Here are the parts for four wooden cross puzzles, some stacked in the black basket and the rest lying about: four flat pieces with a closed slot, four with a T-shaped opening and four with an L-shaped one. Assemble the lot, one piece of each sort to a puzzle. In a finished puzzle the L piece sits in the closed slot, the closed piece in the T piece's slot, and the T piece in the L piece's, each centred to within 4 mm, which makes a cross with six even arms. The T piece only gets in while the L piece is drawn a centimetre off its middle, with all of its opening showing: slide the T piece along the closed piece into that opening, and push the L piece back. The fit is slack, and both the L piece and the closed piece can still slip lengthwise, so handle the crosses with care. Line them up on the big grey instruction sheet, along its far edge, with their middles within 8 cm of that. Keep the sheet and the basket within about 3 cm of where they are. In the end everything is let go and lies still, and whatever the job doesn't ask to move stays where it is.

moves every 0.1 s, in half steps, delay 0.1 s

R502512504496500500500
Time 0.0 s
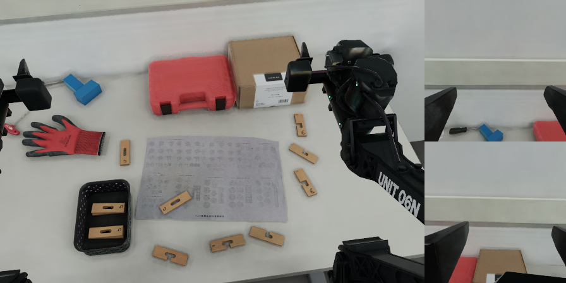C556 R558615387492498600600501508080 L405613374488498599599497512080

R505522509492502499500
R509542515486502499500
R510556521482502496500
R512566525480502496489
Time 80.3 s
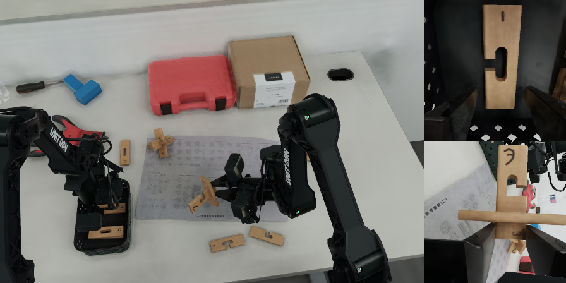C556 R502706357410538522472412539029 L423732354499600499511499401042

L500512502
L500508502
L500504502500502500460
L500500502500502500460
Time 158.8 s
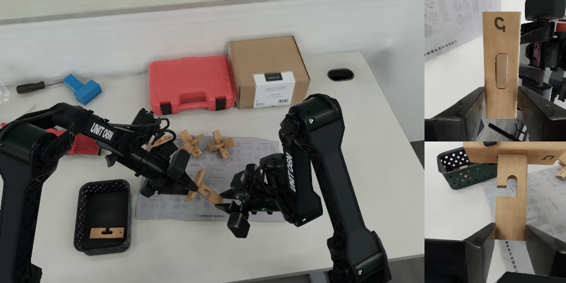C556 R507708348418552523534512593029 L491696349579555473555417492028

L530524485
L530524483
L519514488
L517512492
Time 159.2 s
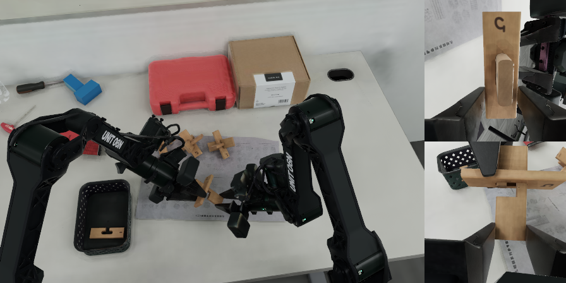C556 R507708348418552523534512593029 L496701346579555473556417492028

L517512494
L517514492
L513510495
L511508495
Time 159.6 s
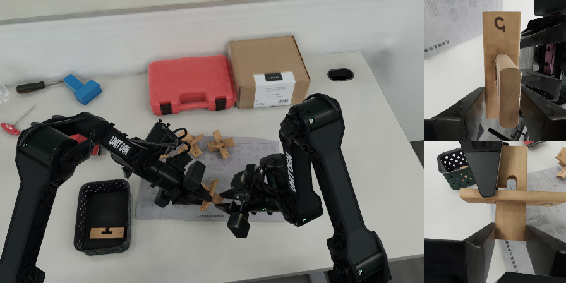C556 R507708348417552523534512593029 L499703345579556473556417492028

L508506497
L510506497
L508506497
L508508497
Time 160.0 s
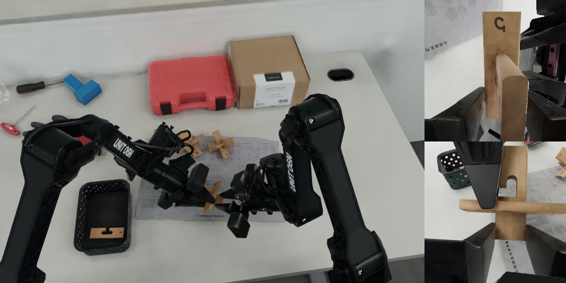C556 R507708348418552523534512593029 L501704344579556473556417492028

L508506497
L504504498
hold
hold
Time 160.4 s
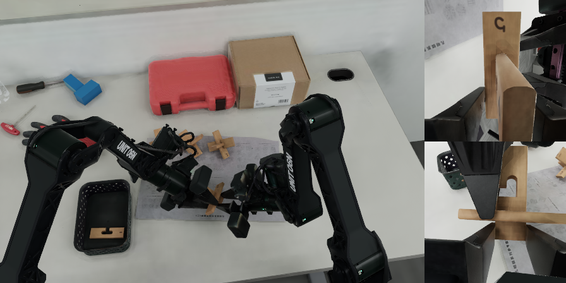C556 R507708348418552523534512593029 L503705344579556473556417493028

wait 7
L500500500500502500516
L502500500500502500516
L500500500500500500514
hold
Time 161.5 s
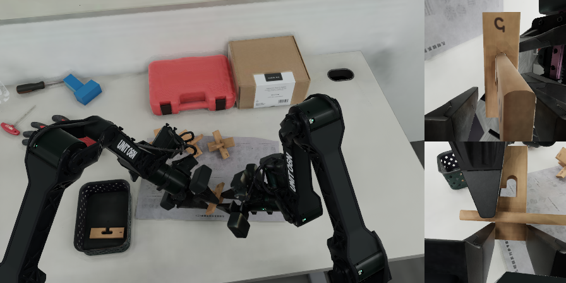C556 R507708348418552523534512593029 L502705344578556473556417492041

L498502498
hold
L500502496
R497498514495494489490 L482488500
R495498530492488477490 L463474504
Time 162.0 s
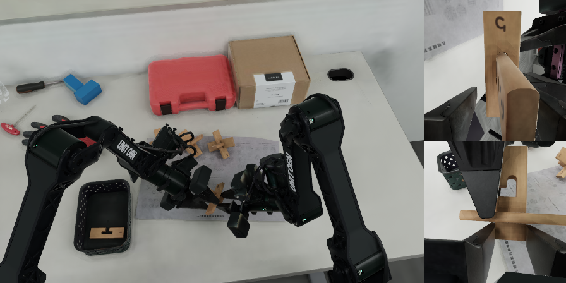C556 R506708349418552523533512594029 L502705344579556473556417492042

R493498533491484473490 L447468507498496504500
R493498531489482473490 L437466504495494508500
R493496529492486481490 L447472503495494508500
R495498530490482479490 L454486497488488515500
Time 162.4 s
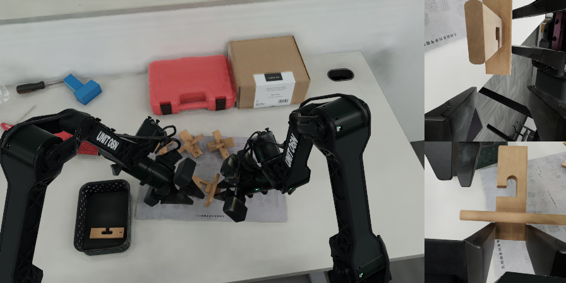C556 R505708355426567510525514596029 L492699345578557474558419496042

R492498535488478477490 L454494495482480522500
R492494541484474476490 L456500496479474526500
R492496537482472476490 L460504496481474526500
R492494539482470478490 L464506496483474526500
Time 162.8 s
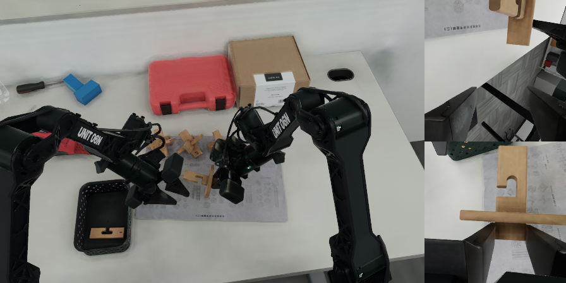C556 R504707362438578492512520597029 L483697344572566477569429513042

R494496540482470482490 L464508496483474524500
R494496536480470484490 L464508496483472524500
R492496537479470486490 L462508494483470524500
R492494535477470490490 L464510496483470524500
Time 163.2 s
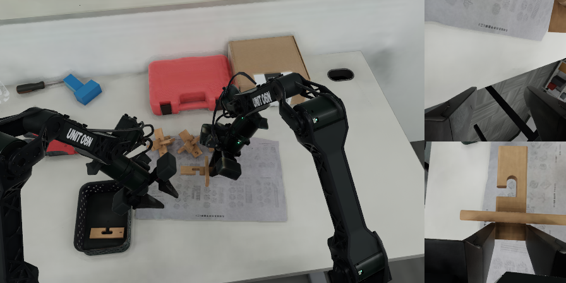C556 R502707369450582472497530595029 L477698344565574481575442531042

R492496535477470492490 L464512494484470522500
R496496520486480495490 L464510496486470523500
R499498508496494498490 L462512494486470523500
L462514496488468523500
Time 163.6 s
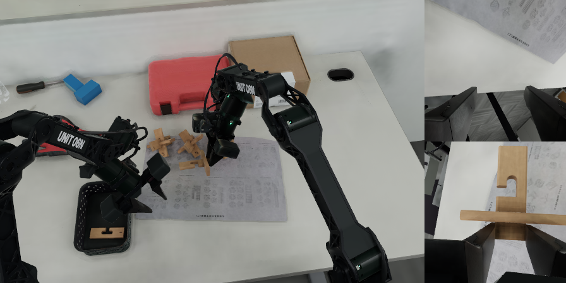C556 R501706376462579452481544588029 L469701342554583486574461555042

L462516494488468523500
L464516494490468523500
L464516494490468523500
L462518494490466521500
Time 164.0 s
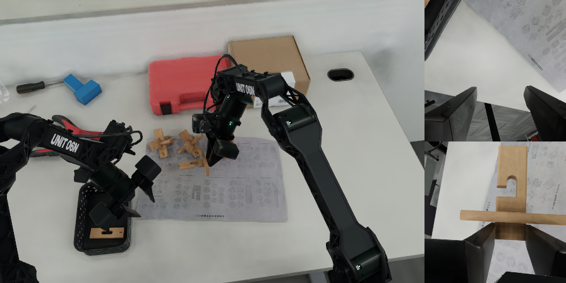C556 R501706376462580453482544588029 L461703341542590489565478573042

L462520494492466521500
L462520494494466521500
L462520496494466521500
L462522496494466521500
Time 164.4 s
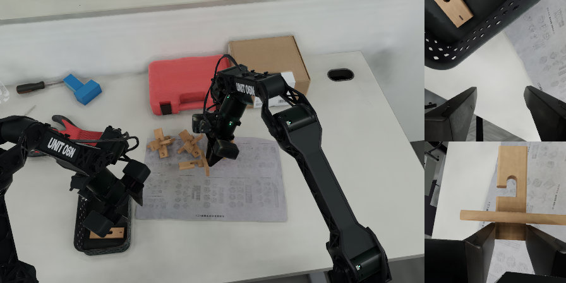C556 R501706376462580453482544588029 L454707340530595493549491587042

L462524496496466522500
L460526494496466522500
L462524494498464520500
L466522495498468518500
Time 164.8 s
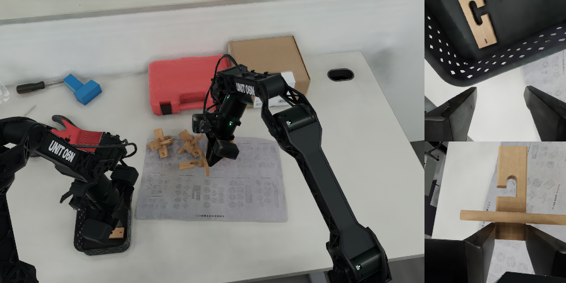C556 R501706376462580453482544588029 L446712339517599496528499596042

L470520497500472516500
L476518498501478512500
L486510499499488508500
L490508499499490506500
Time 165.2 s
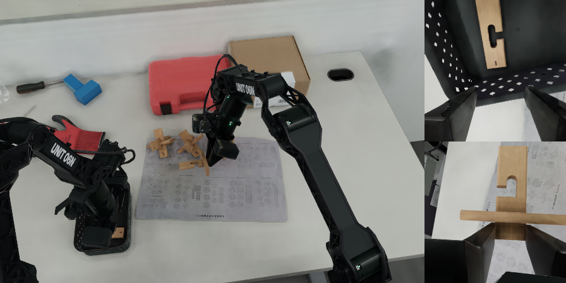C556 R501706376462580453482544588029 L441715339507600498510501600042

L488508499501490506500
L486508497501488506500
L490506499501488506500
L490508499499490506500
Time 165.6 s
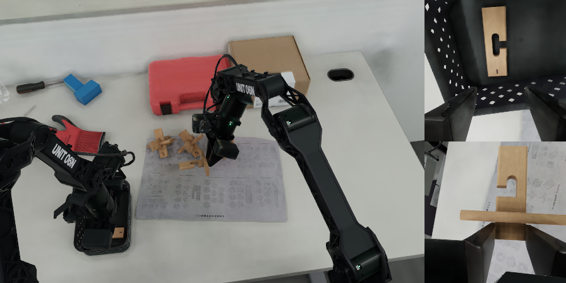C556 R501706376462580453482544588029 L439716338503600499503501600042

L490508499499492506500
L490506499502492504500
L494504499
hold
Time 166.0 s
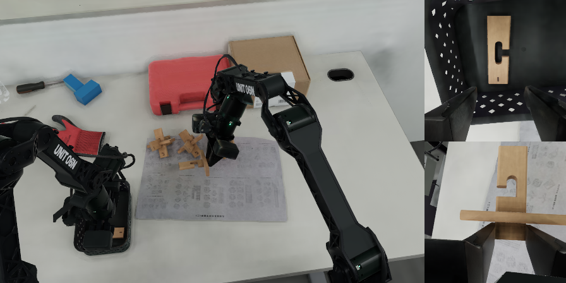C556 R501706376462580453482544588029 L437718338500600499498501600042

hold
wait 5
L500512500498502500500
L498524500500506500500
L498538500
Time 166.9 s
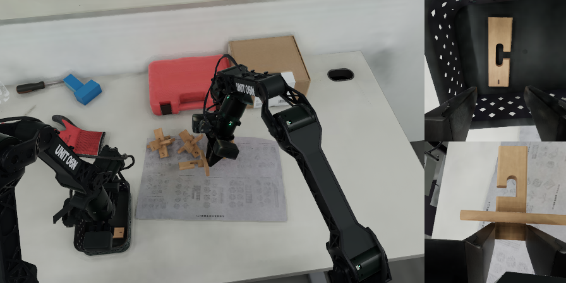C556 R501706376462580453482544588029 L437720338500600499497501600042

L500542500
L500530500
L500524500
L500526500
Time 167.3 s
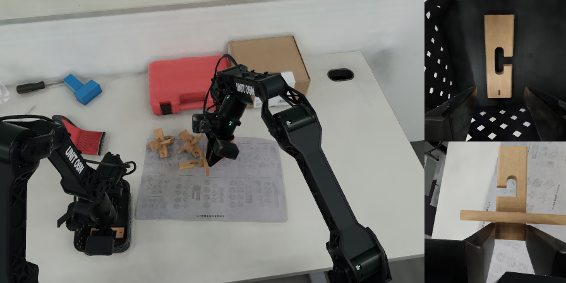C556 R501706376462580453482544588029 L437726337500600499499501600042

L500526500
L500520502
L500510502
L500508502
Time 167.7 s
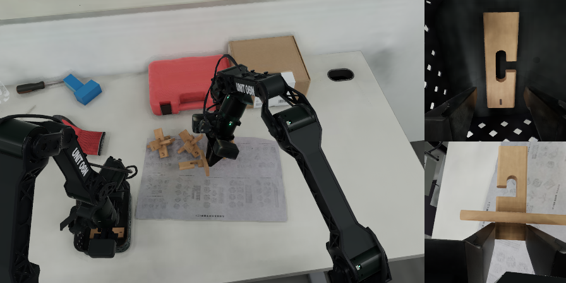C556 R501706376462580453482544588029 L437730337500600499499501600042

L500510500
L500512500
L500512500
L500512500
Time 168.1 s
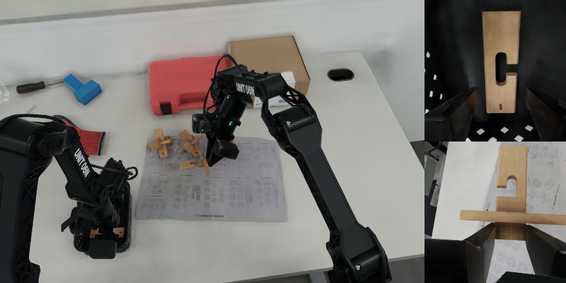C556 R501706376462580453482544588029 L436733337500600499499501600042

L500508500
L500504500500498500460
L500502500498498500460
L500500500500500500470
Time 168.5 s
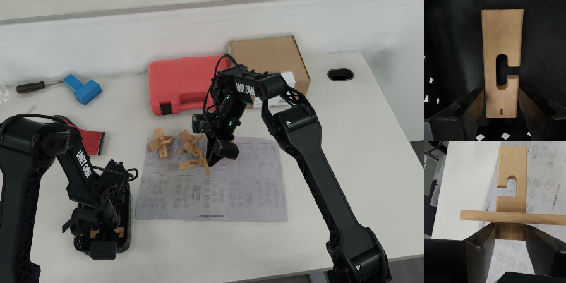C556 R501706376462580453482544588029 L436734337500600499499501600030

L500500502500500500473
L500500500500500500473
L500500500500500500473
hold
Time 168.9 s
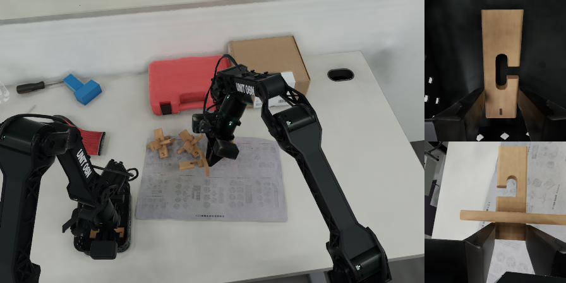C556 R501706376462580453482544588029 L436734338500600499499501600028

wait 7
L500480500
L500460500
L500430500
L500408500
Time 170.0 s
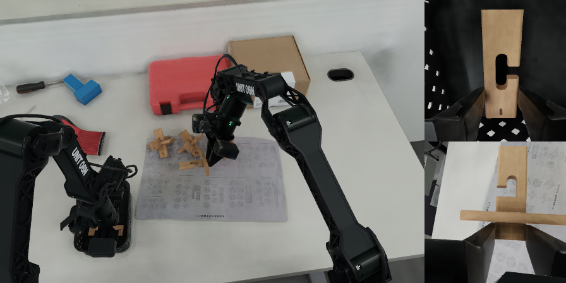C556 R501706376462580453482544588029 L437730338500600500499500600028

L518410506503510506490
L534424505507522513490
L549448513511530515490
L551466513513532515490
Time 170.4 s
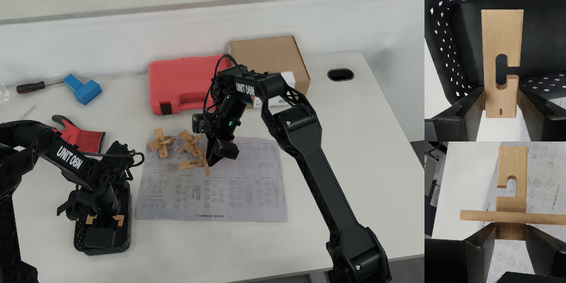C556 R501706376462580453482544588029 L440714338496600501506499600028

L553478513513534515490
L553482511512534517490
L555484514512534517490
L555484514512534517490
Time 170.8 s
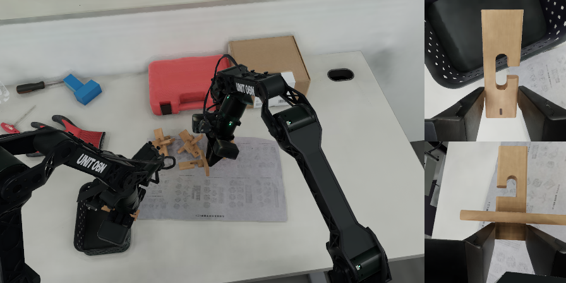C556 R501706376462580453482544588029 L452708341485598513532492594028

L555484514512534517490
L555484512512534517490
L555486512512534517490
L557486514514532518490
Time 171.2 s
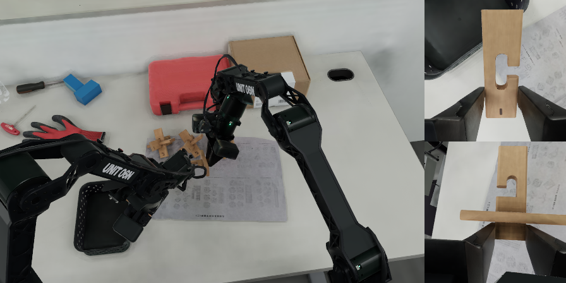C556 R501706376462580453482544588029 L462705344478594525555490583028

L557484514514532518490
L557482514514532518490
L557484514514532518490
L559484514514532518490
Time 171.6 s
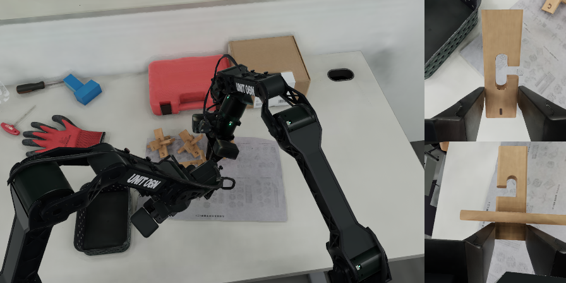C556 R501706376462580453482544588029 L474703347475588540573491567028

L559484514516532518490
L561482514516532518490
L561482514516532518490
L561482514517532516490
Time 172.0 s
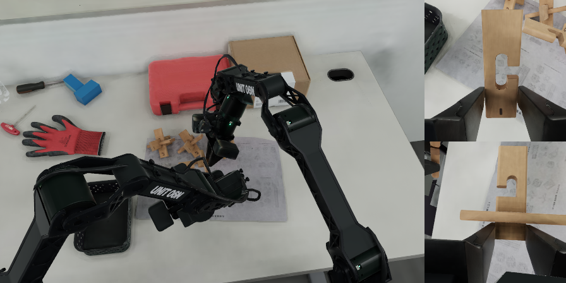C556 R501706376462580453482544588029 L486700349475580554588495548028

L559486518517530516490
L552490519517526516490
L539492516513518511490
L522498520507512507490
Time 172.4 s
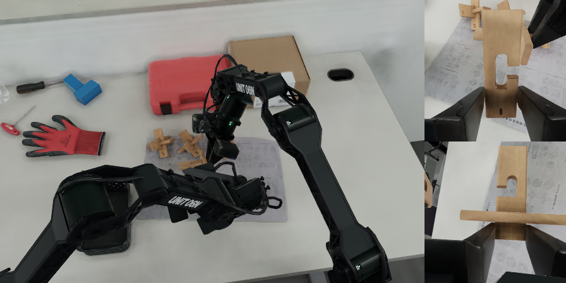C556 R501706376462580453482544588029 L496698352479571567596501529028

L514504525506508505490
L510506525504506502490
L508504519504506502490
L507502515502506502490
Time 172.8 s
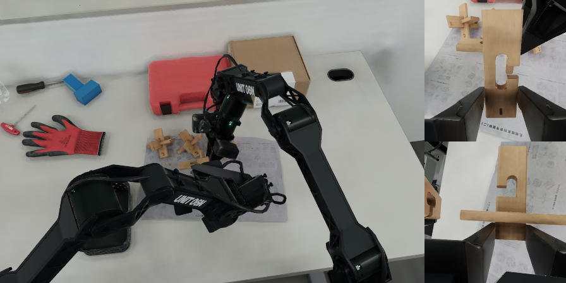C556 R501706376462580453482544588029 L499699357481569570597503524028

L507502513502504502490
L507500513
L505502511502502502490
L505502511504504502490
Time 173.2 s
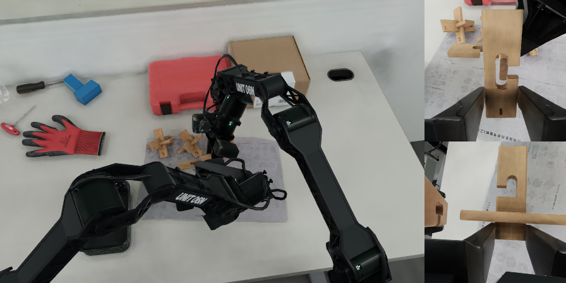C556 R501706376462580453482544588029 L500700359481568571598504522028

L503504510
L501502506
hold
hold
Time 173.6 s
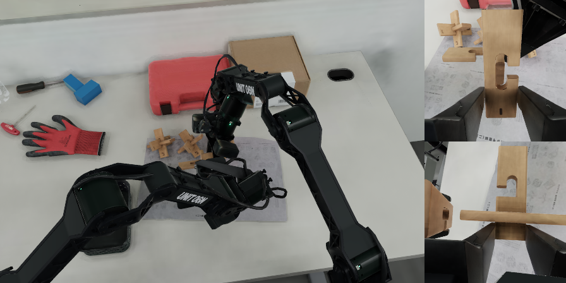C556 R501706376462580453482544588029 L501700361482566573598505520028

hold
L497504506502502500490
L493512511506502503490
L491514511
L495512510
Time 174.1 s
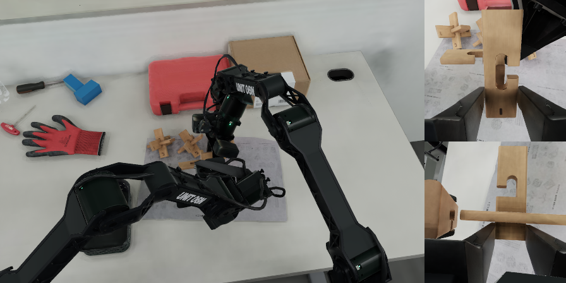C556 R501706376462580453482544588029 L500701362482565574598505519028

L500510504
L502510498
L502510496
L504510496
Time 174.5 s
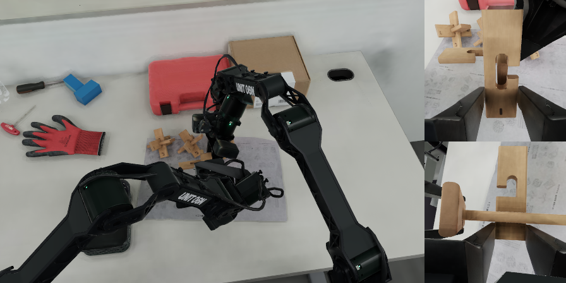C556 R501706376462580453482544588029 L500703363482564574598506519028

L504510496504500500490
L502510498508500501490
L500510502518500502490
L497508506526500505490
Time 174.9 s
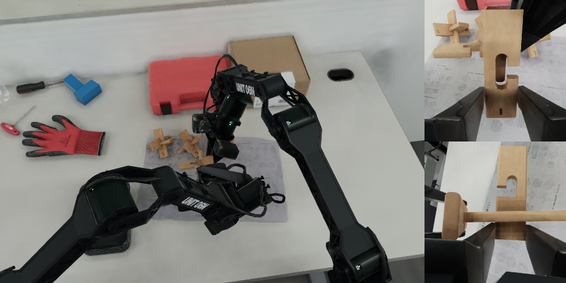C556 R501706376462580453482544588029 L501705362482561577598505519028

L495508510528500505490
L495506510526502505490
L495506510522500504490
L495502510512500503490
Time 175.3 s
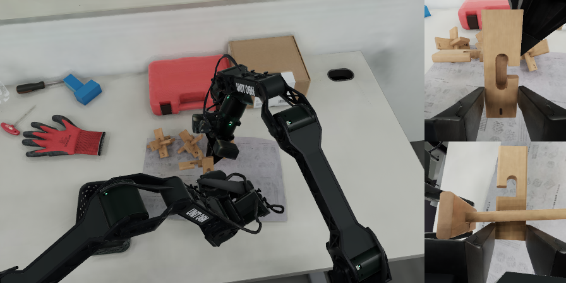C556 R501706376462580453482544588029 L500707364482546587598504519028

L497498510
L497500506
L498500504
L500500502
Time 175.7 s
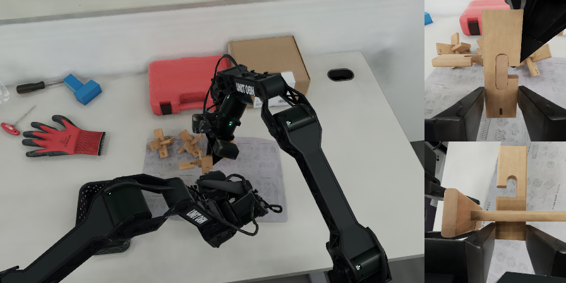C556 R501706376462580453482544588029 L499707365481543588598504519028

hold
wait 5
L492498501498498500490
L486500501494496499490
L480504504
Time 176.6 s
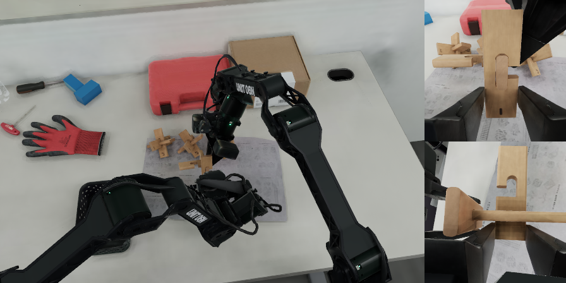C556 R501706376462580453482544588029 L499707365480544588598505519028

L479504506
L487504505
L493504507
L495504510
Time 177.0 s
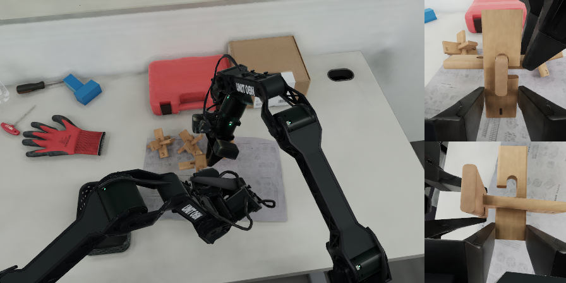C556 R501706376462580453482544588029 L495707366479545587598505521028

L495504506
L495504506
L497504508
L497504506
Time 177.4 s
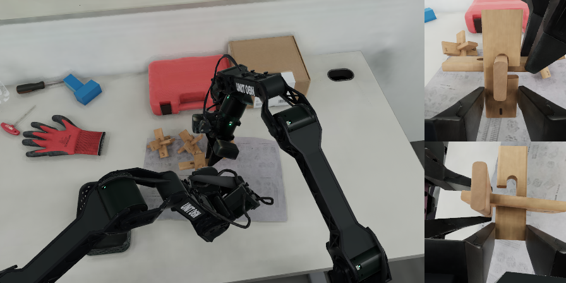C556 R501706376462580453482544588029 L495708368480545587598505521028

L497504508
L497504510
L499504506
hold
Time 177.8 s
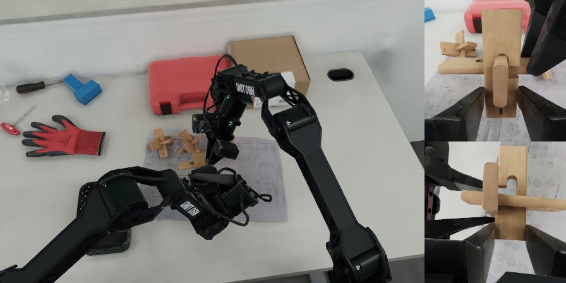C556 R501706376462580453482544588029 L495709369480545587598505520028

hold
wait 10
L499504508
L496506516
L497506512
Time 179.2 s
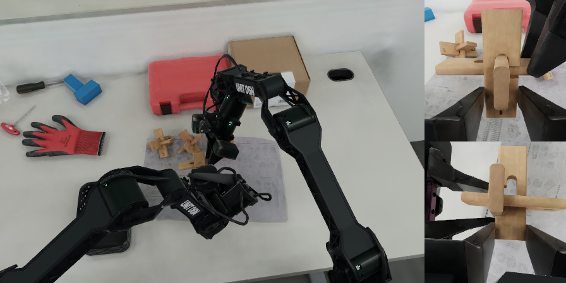C556 R501706376462579453482544588029 L494709370480545587598505521028

L497504510
L497504510
L499504510
L497504506
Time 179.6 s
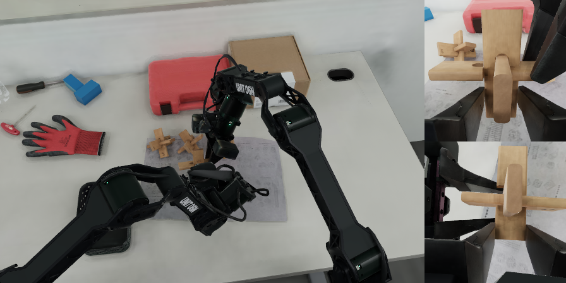C556 R501706376462579453482544588029 L494710372480545587598505521028

L496502502
L492500499
L488500497
L490500497
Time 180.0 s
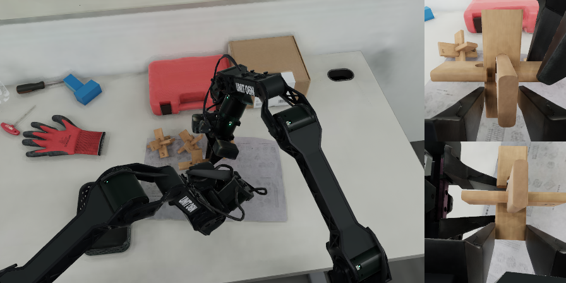C556 R501706376462579453482544588029 L493711372479545587598505521028

hold
hold
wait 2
L500500500500500500514
L500500500500500500514
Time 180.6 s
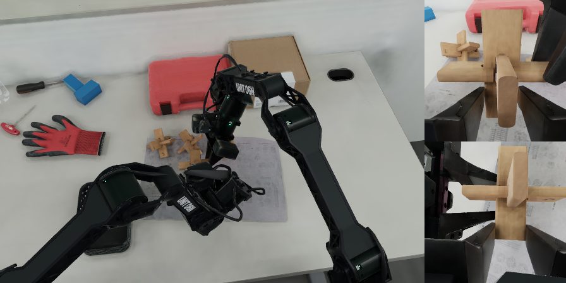C556 R501706376462579453482544588029 L492711372479545587598505521028

L500500500500500500512
hold
hold
hold
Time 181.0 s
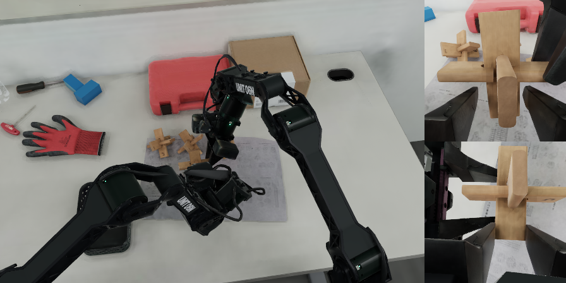C556 R501706376462579453482544588029 L492711372479545587598505521040

hold
R506488505506500499490 L504494478
R513478509512504497490 L508488459
R521466514519506492490 L502478442496502502500
R524460517523506490490 L488470439492502503500
R524460517523506492490 L484470442490502503500
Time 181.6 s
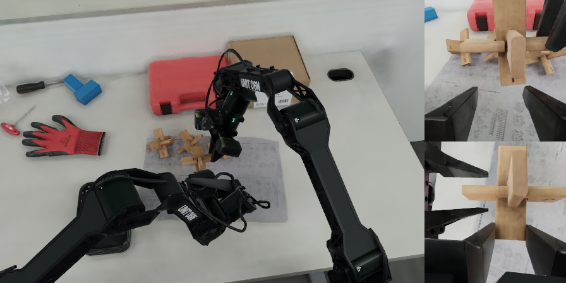C556 R504701378464585461486536592029 L492707364480546586598506520040

R522464516523506492490 L473468451486504503500
R524464517523506490490 L458464458481506504500
R524464517523506490490 L450462461478506504500
R517476512515504493490 L466474475484504502500
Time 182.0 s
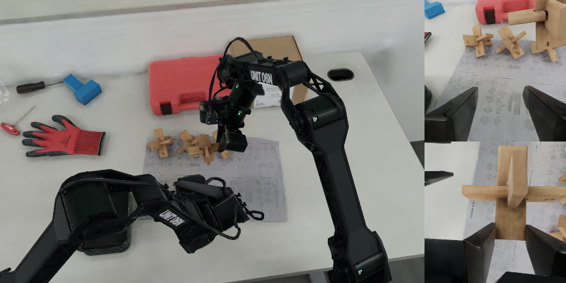C556 R509693381468592476491522597029 L486700354481555581598510516040

R519478514517502494490 L464474480484508502500
R525474515521502490490 L451466483480512502500
R526472517523504488490 L445460482478514502500
R530476521525504486490 L450458499476518500500
